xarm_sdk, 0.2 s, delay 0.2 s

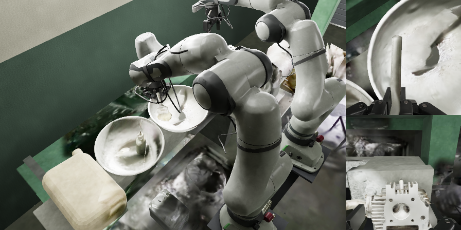R 654 -455 261, -19 -5 -98, 4 -100 4, 88. L 573 75 181, -9 -10 -99, -52 -84 13, 15. Camera -53 671 1070, 44 -48 -76, -74 -67 0
right.set_servo_cartesian([653.8, -455.2, 261.2, 177.4, 10.9, 1.7])
right.set_gripper_position(847)
left.set_servo_cartesian([572.8, 75.4, 180.9, 172.3, 1.0, -32.0])
left.set_gripper_position(146)

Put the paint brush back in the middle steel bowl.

right.set_servo_cartesian([653.9, -455.3, 261.2, 177.4, 10.8, 1.8])
right.set_gripper_position(850)
left.set_servo_cartesian([565.1, -17.9, 137.2, 172.3, 2.2, -35.0])
left.set_gripper_position(0)
